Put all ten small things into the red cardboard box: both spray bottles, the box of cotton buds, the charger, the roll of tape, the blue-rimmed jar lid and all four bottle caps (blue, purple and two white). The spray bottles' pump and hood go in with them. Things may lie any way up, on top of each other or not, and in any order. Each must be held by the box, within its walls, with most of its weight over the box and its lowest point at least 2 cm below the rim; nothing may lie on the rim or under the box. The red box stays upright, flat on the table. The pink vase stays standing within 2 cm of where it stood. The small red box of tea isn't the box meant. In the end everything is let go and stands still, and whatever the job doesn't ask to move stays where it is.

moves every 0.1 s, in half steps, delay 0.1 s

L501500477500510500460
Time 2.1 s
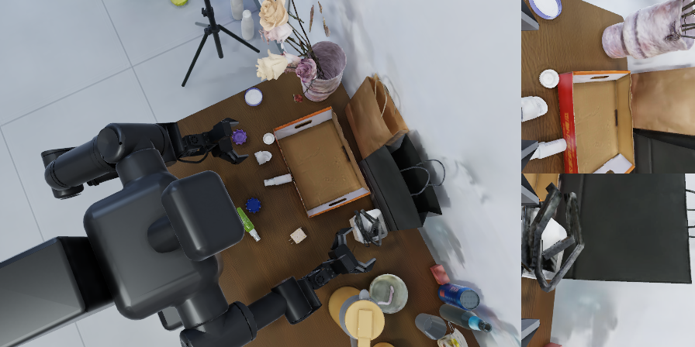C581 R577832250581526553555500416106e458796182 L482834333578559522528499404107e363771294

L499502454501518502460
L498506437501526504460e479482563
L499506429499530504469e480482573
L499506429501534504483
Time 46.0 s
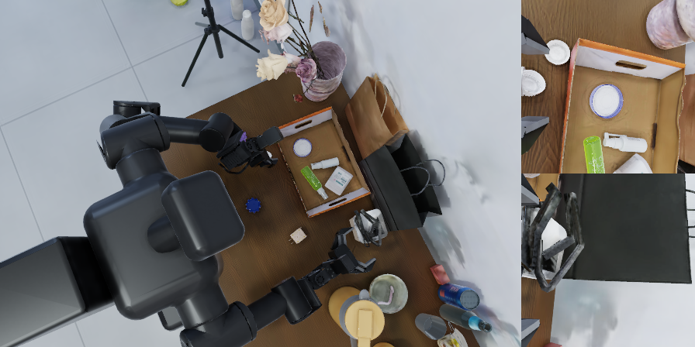C581 R577832250581526553555500416106e458796182 L500852326545586523546500411069e396791332

L483514495e487500488
L487514496
L486516498
L489516497499498502500
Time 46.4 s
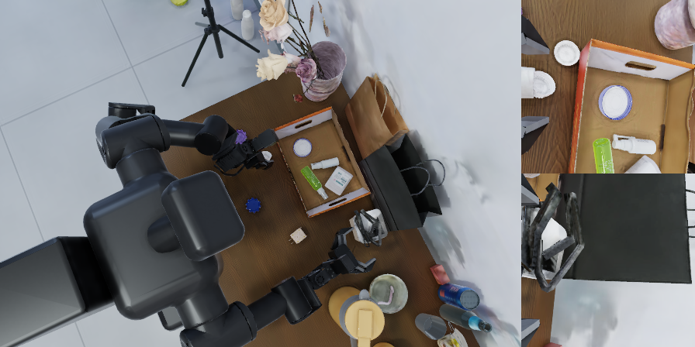C581 R577832250581526553555500416106e458796182 L497854325545586523545499411069e393790330

L488514498
L490512497
L490512497
L490512499
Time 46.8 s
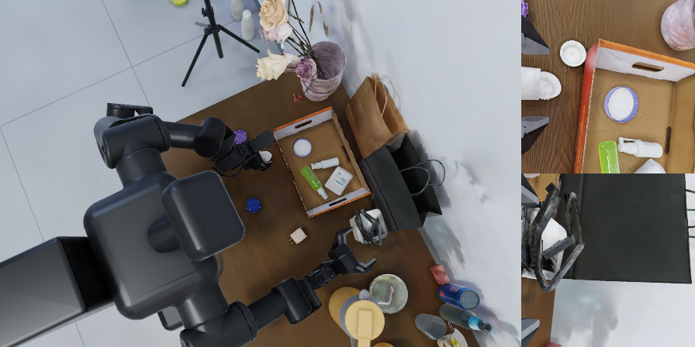C581 R577832250581526553555500416106e458796182 L495856325545587523546500411069e392790330

L492508500
L494506500
hold
hold
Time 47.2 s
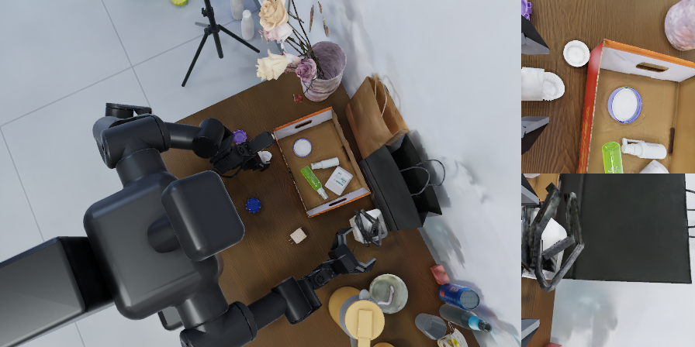C581 R577832250581526553555500416106e458796182 L494858324544587523546500411069e391789330

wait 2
L498520499500508500500
L498540499500516500500
L498544501502516501500
L499540502502514501500
L502528501500508500500
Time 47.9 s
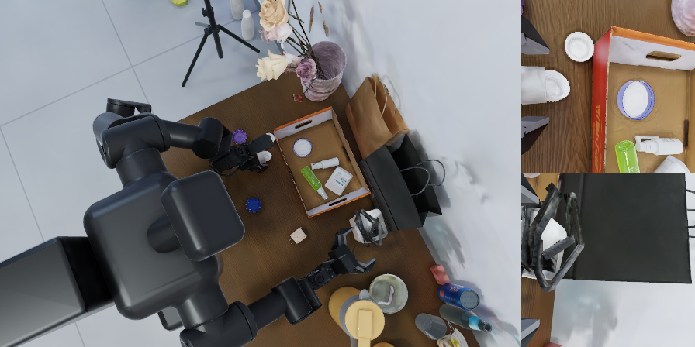C581 R577832250581526553555500416106e458796182 L493865324546587518537500407069e391788332

L503518505
L503506503500500500460
L502500501500500500460
L504498501500500500460
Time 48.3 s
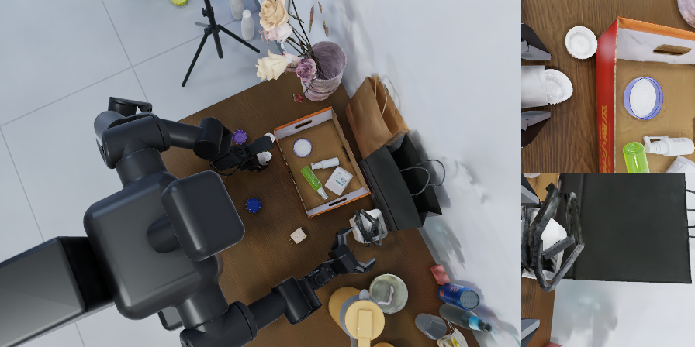C581 R577832250581526553555500416106e458796182 L493869324547587517535500406051e392788333

L502498501500500500460
L504498501501500498460
L502498501501500498460
L489496495
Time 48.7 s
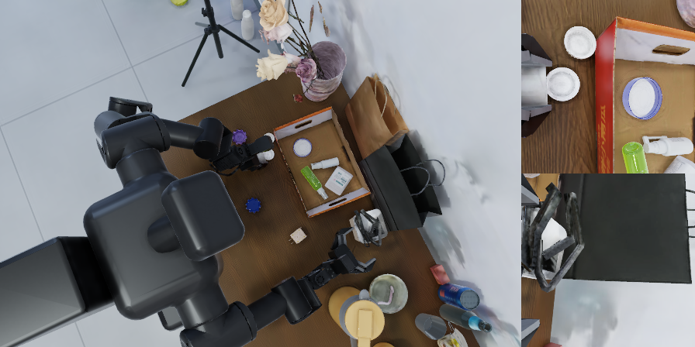C581 R577832250581526553555500416106e458796182 L493869324547587517535500406044e392788333

L478494491
L475480492
L479466494
L488446498
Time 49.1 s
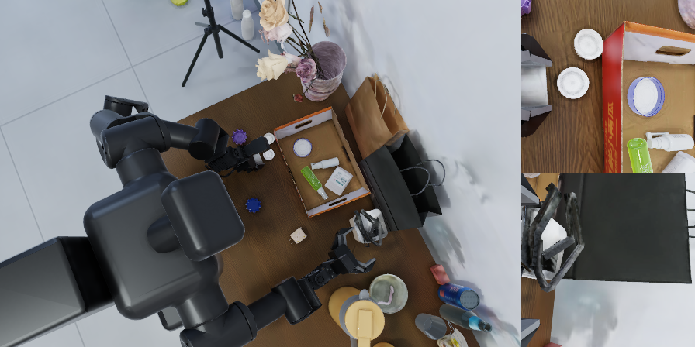C581 R577832250581526553555500416106e458796182 L490867323547587517535499406044e390787334

L492432500
L499454504e489496497
L501486502e495502490
hold
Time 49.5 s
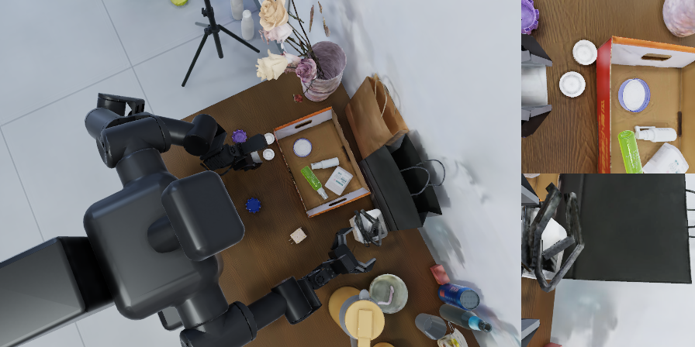C581 R577832250581526553555500416106e458796182 L489856322547586517535500406044e386785335

hold
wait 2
L520484502
L539468503
L560456510
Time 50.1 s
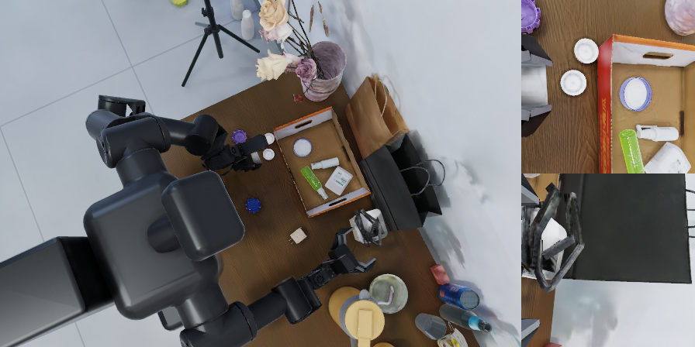C581 R577832250581526553555500416106e458796182 L490855322546587517535500406044e388786334

L567456514
L571460515
L573466516
L574470516
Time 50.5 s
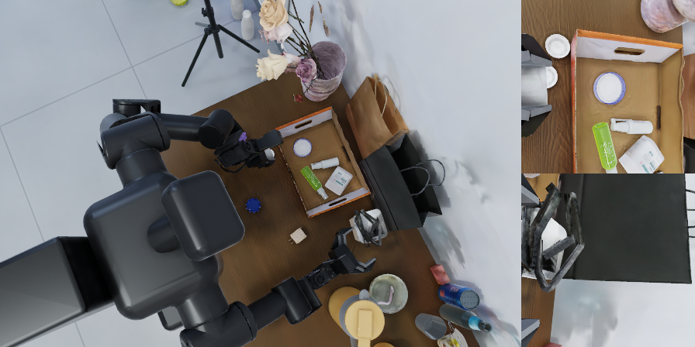C581 R577832250581526553555500416106e458796182 L501848323546587517535499406044e399791333

L574474518
L573478520501494498490
L573482520501492498490e576518483
L576488519501490498490
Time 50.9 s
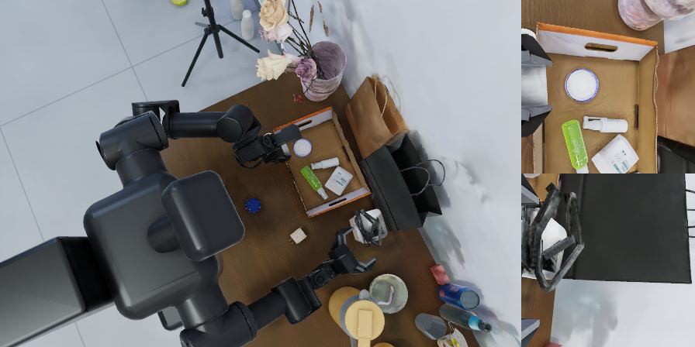C581 R577832250581526553555500416106e458796182 L513844326546587518536500407044e411794333

L575492521501486498490
L573498520501484498490
L571504520500484500490
L565516520500484500490
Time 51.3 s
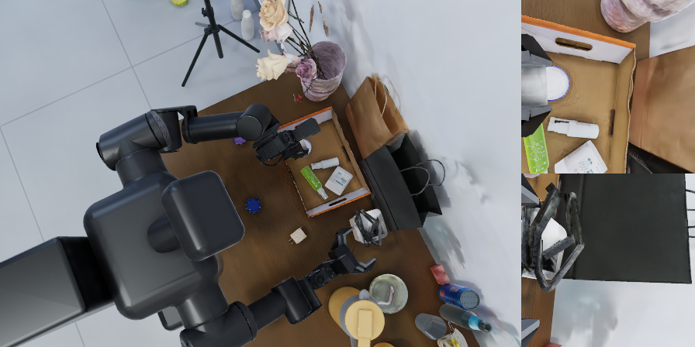C581 R577832250581526553555500416106e458796182 L529844331544587523546500411044e426797328

L562524523501484498490e553490510
L550538521500484500490e543488515
L539546529502486501490
L528554525500486500490
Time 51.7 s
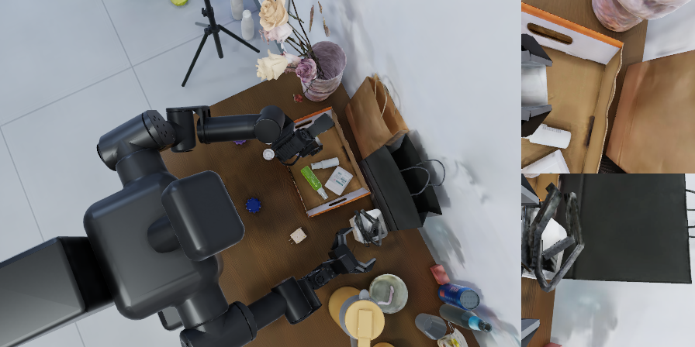C581 R577832250581526553555500416106e458796182 L539849335542587527555500417044e436795329

L521560521500486500490
L511562518500490500490
L504558516500492500490e516492509
L500542515e512492516
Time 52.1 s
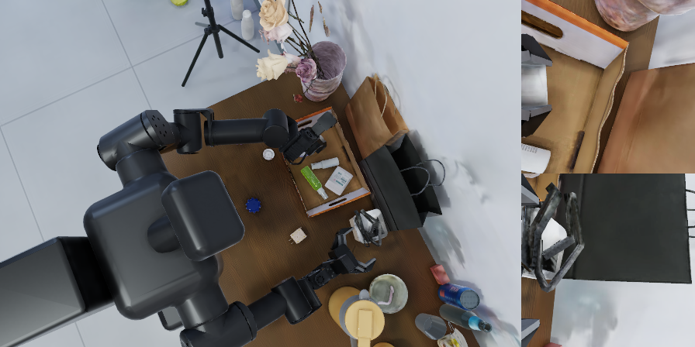C581 R577832250581526553555500416106e458796182 L543862340539586531564499423044e441795327

L498528514
L501512509502500501514
L501504504502500501513
L502500501500500500511
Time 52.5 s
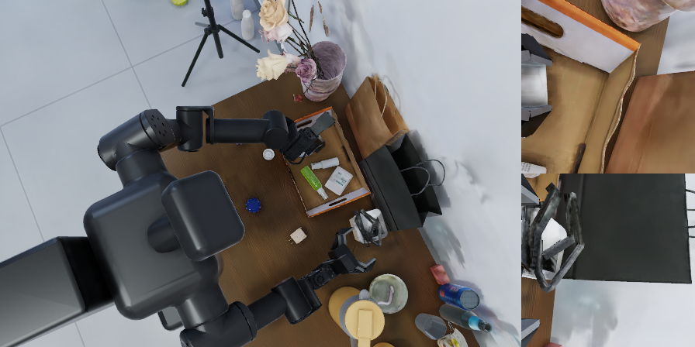C581 R577832250581526553555500416106e458796182 L543868342538587532565500424048e442794329

Le503492518
L496476493e491494522
L487450494
L477436472
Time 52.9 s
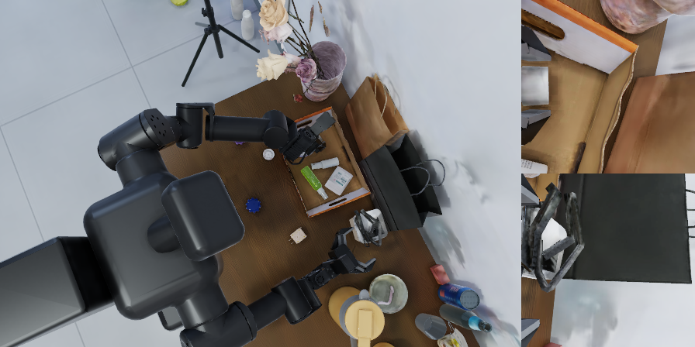C581 R577832250581526553555500416106e458796182 L542864341538587532565500424056e440793331

L465438462
L460452454498510499500
L458462454499518498500
L452474452501522498500
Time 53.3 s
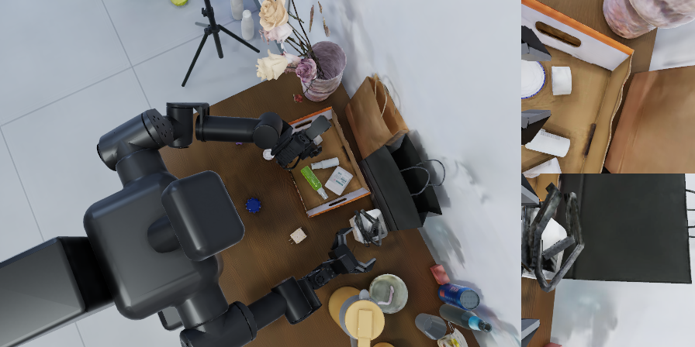C581 R577832250581526553555500416106e458796182 L536852334541586531561500421056e433795332

L449480447499524498500
L447488442499524498500
L447494442501524498500
L445502439498526499522
